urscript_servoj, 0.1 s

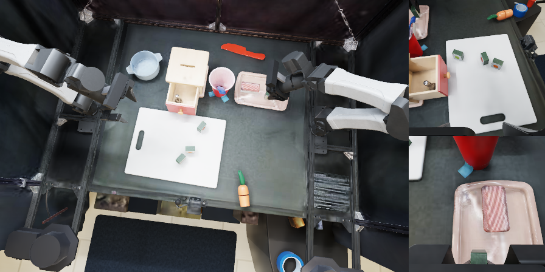R joints -38 64 30 -26 -20 -27, 112 -262 43, 3 58 -81, 99 -10 -3, 18. L joints -16 52 58 -52 -2 -2, -57 238 210, -15 -68 -72, -98 21 0, 74. Camera -294 -23 954, 23 1 -97, 9 -100 1
servoj([-0.6705, 1.1099, 0.5162, -0.4480, -0.3515, -0.4775]) # right
rq_move(194) # right
servoj([-0.2771, 0.9015, 1.0144, -0.9119, -0.0374, -0.0395]) # left
rq_move(0) # left

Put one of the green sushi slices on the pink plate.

servoj([-0.6693, 1.1180, 0.4865, -0.3591, -0.3587, -0.4842]) # right
rq_move(255) # right
